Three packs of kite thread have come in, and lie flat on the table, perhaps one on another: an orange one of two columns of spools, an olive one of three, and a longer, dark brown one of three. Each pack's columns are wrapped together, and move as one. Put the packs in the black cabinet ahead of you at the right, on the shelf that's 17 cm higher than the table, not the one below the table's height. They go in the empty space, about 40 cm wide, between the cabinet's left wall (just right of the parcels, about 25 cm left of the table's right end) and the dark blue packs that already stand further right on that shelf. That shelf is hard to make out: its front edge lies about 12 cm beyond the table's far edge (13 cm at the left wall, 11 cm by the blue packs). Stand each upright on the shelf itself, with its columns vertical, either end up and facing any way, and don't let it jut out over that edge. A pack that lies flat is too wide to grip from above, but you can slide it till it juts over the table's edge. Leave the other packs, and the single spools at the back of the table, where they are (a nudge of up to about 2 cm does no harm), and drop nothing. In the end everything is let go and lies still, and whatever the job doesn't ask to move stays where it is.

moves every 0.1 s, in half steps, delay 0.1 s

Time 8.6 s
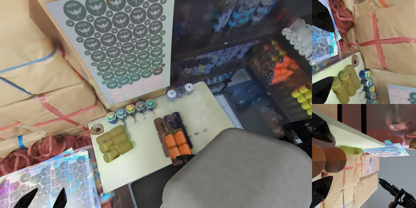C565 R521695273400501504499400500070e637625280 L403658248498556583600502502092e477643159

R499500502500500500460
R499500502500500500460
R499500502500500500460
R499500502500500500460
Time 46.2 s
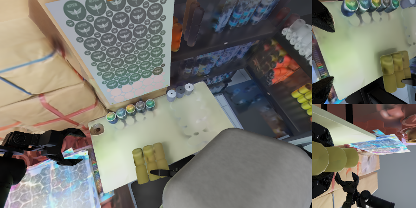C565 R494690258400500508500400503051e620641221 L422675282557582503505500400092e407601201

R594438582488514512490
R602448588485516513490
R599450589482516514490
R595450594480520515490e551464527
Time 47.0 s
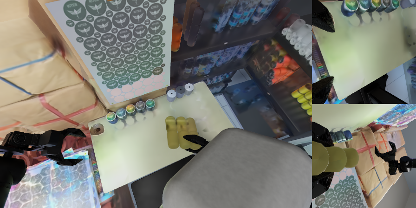C565 R533670297408488539526409533051e641627228 L422675282557582503505500400092e407601201

R583458604466530521490
R580458607466532521490
R578456606465532523490
R574454609467530522490
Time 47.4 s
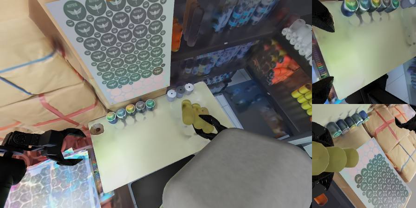C565 R548664316420489559544423546051e644623229 L422675282557582503505500400092e407601201

R569454611467528522490
R564450612470526521490
R558448612472526522490
R553448616473526520490e503500512
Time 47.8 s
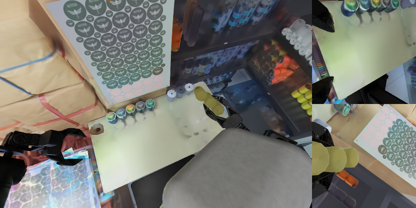C565 R565656343438497578567446551051e647619232 L422675282557582503505500400092e407601201

R548446618473524518490e500506518
R545438624475524519490
R540434625477524520490
R538434625480524519490
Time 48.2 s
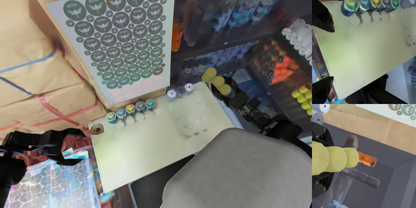C565 R575652364452509587580465548051e648620237 L422675282557582503505500400092e407601201

R539432627480524519490
R540430630478522518490e487520591
R542428631478522518490e481518604
R542426631482524518490
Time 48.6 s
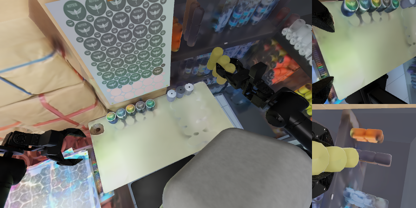C565 R584646388465524591591485539051e647622253 L422675282557582503505500400092e407601201

R541426628483524516490
R529444596488518512490
R518452569494512508490
R506474534497504505490
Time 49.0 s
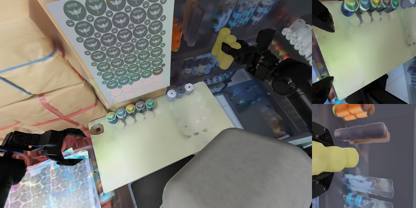C565 R592637409476533591597498526051e644620272 L422675282557582503505500400092e407601201

R500482513
R498486504
R497488501
R497488501
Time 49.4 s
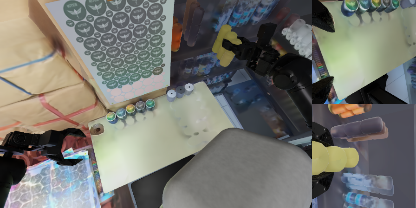C565 R592636412477534591597500525051e643619276 L422675282557582503505500400092e407601201

R497488501
R499492502
R499494502
R499496502
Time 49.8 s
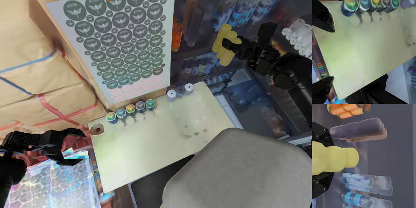C565 R592634412476533591597500525051e643619276 L422675282557582503505500400092e407601201

hold
hold
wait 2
R495502520
R491502542
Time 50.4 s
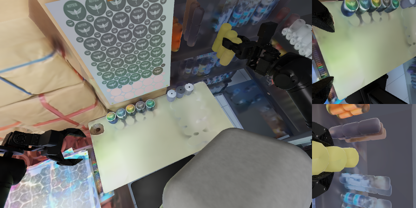C565 R592634413476533591597500525051e642619277 L422675282557582503505500400092e407601201

R479502581
R472502611
R465498625
R461496628
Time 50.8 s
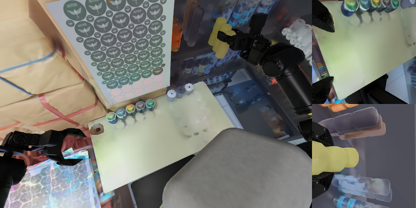C565 R588636433477533591597499525051e631617293 L422675282557582503505500400092e407601201

R461496628
R461496628
R468498604e379452582
R473502580
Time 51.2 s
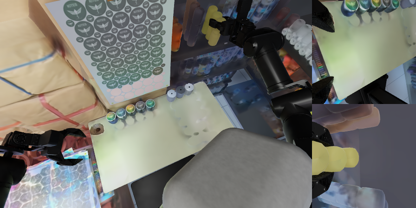C565 R581637457477533592597499525051e610612311 L422675282557582503505500400092e407601201

R484516548
R490522526
R495526511
R492524503
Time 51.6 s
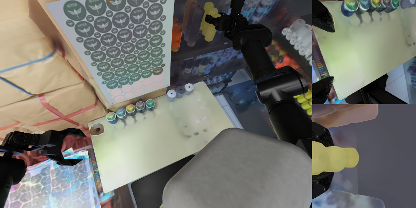C565 R580641464477533592597500525051e597605318 L422675282557582503505500400092e407601201

R494512499
R495508497
R495508497
R495510497
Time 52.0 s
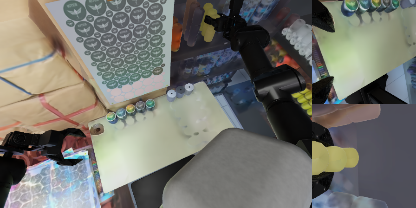C565 R579641464477532592597500525051e595603319 L422675282557582503505500400092e407601201

R496508498
R497508496
R497508496
R497508496
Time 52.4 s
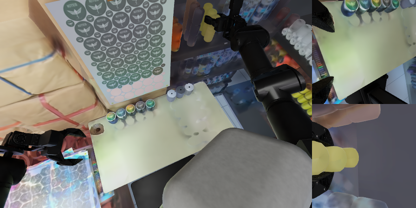C565 R579641464477532592597500525051e595603319 L422675282557582503505500400092e407601201

R499508497
R499506497
R498506499
R500506500
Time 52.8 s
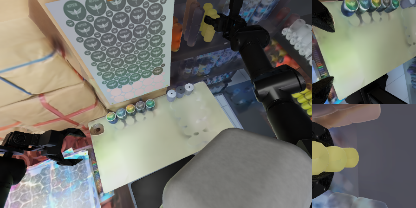C565 R579641464476532592597500525051e595604319 L422675282557582503505500400092e407601201

R498506499
R499506497
R499506497
R501506498
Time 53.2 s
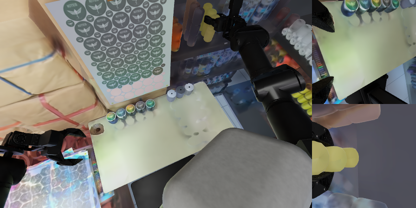C565 R579641464477532592597500525051e595603319 L422675282557582503505500400092e407601201

R501504498
R501504498
R501502498498500499523
R501500498498500499523
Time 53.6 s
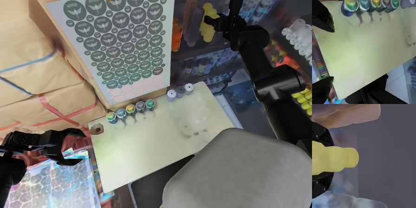C565 R579641464476532592597500525051e595604319 L422675282557582503505500400092e407601201

R502498501500500500520
R502486505502502501509
R507478486
R508470464
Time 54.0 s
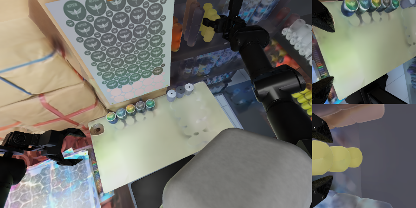C565 R578642462477535591597501524072e599606317 L422675282557582503505500400092e407601201

R526460428
R516470443
R521462428505498498500
R522454398
